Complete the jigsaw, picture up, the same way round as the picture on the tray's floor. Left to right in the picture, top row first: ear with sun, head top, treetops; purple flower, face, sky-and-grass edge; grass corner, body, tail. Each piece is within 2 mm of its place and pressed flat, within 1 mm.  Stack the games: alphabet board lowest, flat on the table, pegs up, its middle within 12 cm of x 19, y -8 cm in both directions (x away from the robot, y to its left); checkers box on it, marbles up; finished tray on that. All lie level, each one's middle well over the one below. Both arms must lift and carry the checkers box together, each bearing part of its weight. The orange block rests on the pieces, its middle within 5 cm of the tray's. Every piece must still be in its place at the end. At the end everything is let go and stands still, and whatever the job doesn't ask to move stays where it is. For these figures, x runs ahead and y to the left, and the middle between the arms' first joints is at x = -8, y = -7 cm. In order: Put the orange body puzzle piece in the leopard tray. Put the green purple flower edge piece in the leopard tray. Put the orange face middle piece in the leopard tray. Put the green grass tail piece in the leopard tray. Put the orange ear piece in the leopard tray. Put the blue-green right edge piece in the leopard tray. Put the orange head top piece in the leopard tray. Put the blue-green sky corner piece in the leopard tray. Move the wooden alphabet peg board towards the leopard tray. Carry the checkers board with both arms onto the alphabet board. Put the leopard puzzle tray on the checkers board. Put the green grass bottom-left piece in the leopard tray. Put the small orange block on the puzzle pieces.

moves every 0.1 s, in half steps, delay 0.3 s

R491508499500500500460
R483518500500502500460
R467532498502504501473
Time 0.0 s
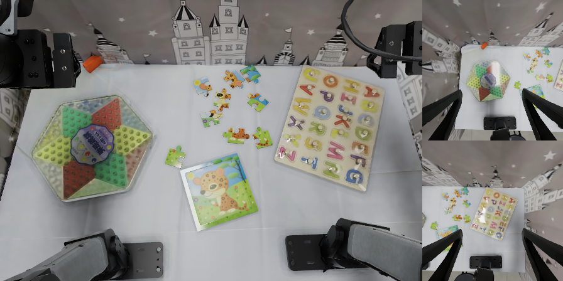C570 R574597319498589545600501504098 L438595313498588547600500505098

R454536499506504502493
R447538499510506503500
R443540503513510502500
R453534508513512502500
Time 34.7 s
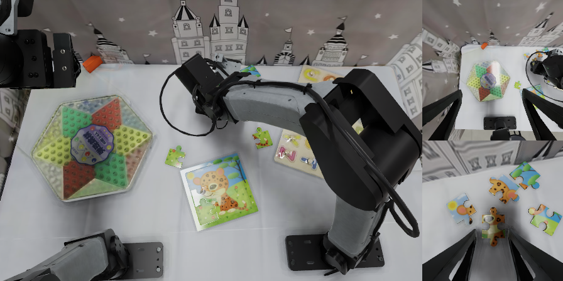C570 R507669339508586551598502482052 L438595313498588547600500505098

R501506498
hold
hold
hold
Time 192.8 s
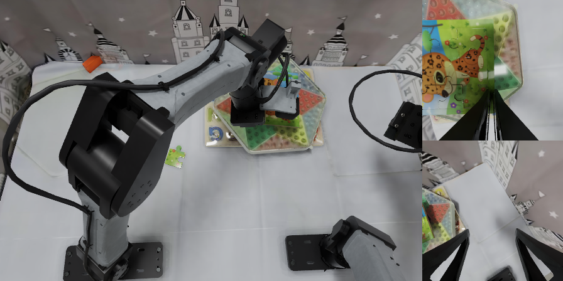C570 R597631304524586545588499453076 L526655320527596498492500400009

L510516497497504493492
L508516496496504495492
L505518494496504495492
L505518494496504495492
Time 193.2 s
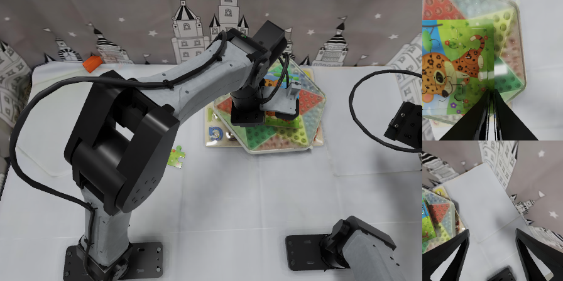C570 R597631304524586545588499453076 L526657320527596497491500400009

L505512494496504495492
L505506494496504495492
L503504492495504496492
L503504490494504498492
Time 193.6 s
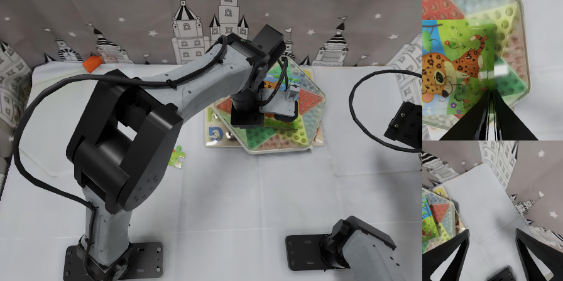C570 R597631304524586545588499453076 L526659320527596498490500400009

L503504490494504498492
L503504490494504498492
L501504491494504498492
L500502493
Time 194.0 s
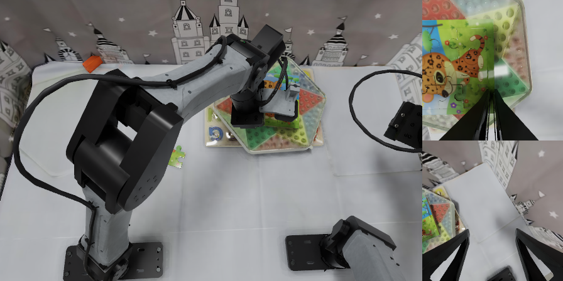C570 R597631304524586545588499453076 L527660321528596498490501400009

L499502494
L499500494
hold
hold
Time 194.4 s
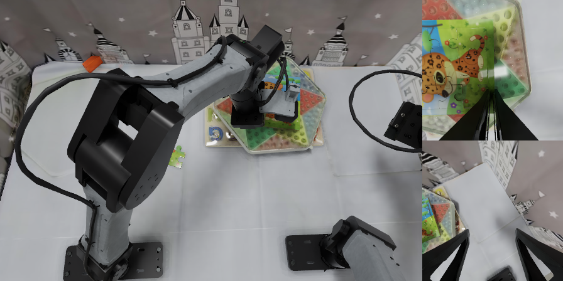C570 R597631304524586545588499453076 L527660320529595496489499401009

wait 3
L500500497500500500514
L500500500500500500514
L500500500500500500512
L498502506
L501500508
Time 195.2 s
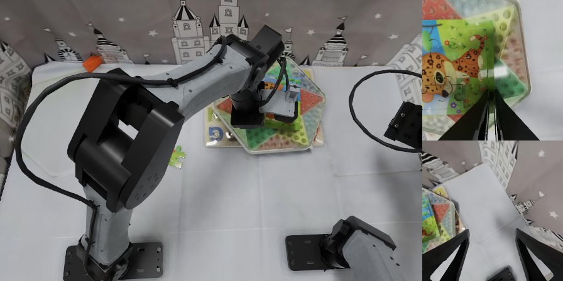C570 R597631304524586545588499453075 L527660320530595495488498401016

L501500508
L500502507
L498502506
L499502504
L499502504
L499500504
L499502504
L499502504
L499500504
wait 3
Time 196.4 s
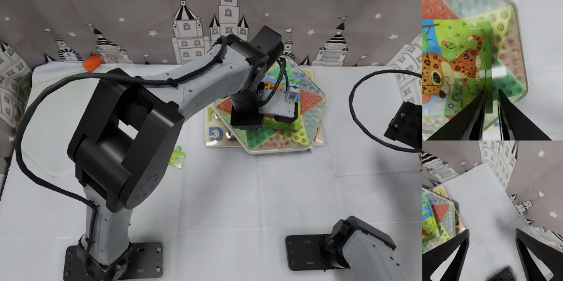C570 R597631304524586545588499453075 L527660319530595495488498401022

hold
hold
hold
L501484498502500497500
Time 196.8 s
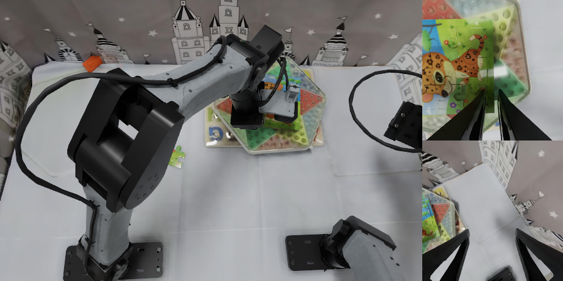C570 R597631304524586545588499453075 L527660320529596496488499401022

L502468501506500495500
L501450498509500491500
L500434497513500489500
L494418495511500488531
L487412493508502489531
L461426482505506489516
L434440475501508488500
L440452474501506488500
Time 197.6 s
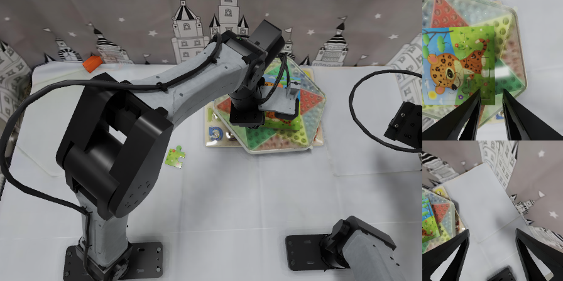C570 R597631304524586545588499453075 L526655320531595500488504401044

L439464468498510486500
L441472465497512483500
L436478459497514483500
L428472463498514482500
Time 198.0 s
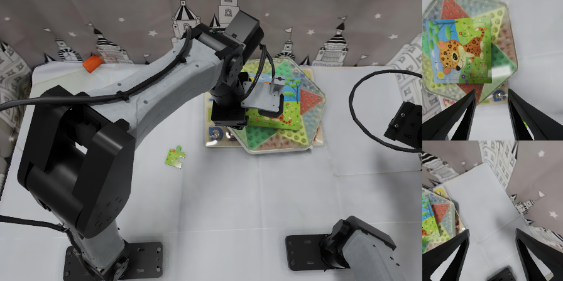C570 R597631304524586545588499453075 L517649319532595502488506401052

L432470461500516480500
L433472459500518480500
L431476455498518479500
L431478452497518480500
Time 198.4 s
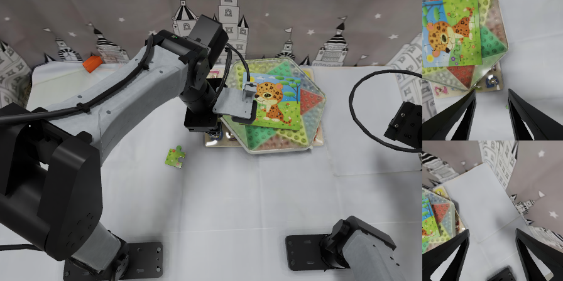C570 R597631304524586545588499453075 L504649315535594500485505401052

L432478451497518480500
L436492452497520480500
L439506451497520480500
L447514454497518480500
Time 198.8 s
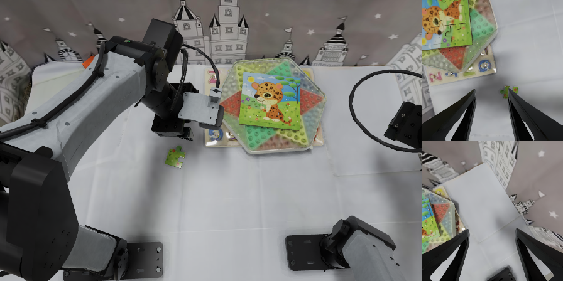C570 R597631304524586545588499453075 L490648312539592498481506402052

L470530463498516482500
L493536473502512484500
L507542483502510484500
L512526494503506485500
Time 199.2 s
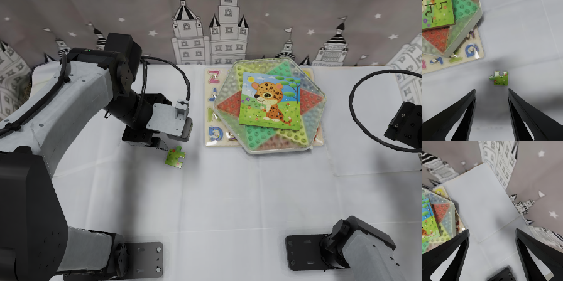C570 R597631304524586545588499453075 L477652307542591494477504403052

L512522501502502487500
L514518501504502488500
L514520498501500488500
L514518495499500487500
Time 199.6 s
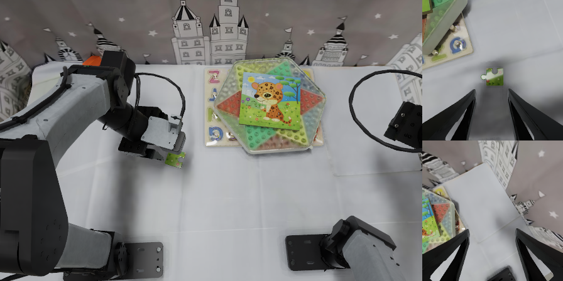C570 R597631304524586545588499453075 L475660305543590492472505404052

L514514495499500487500
L514504495498500489500
L512504494498498489500
L513504492498498489500
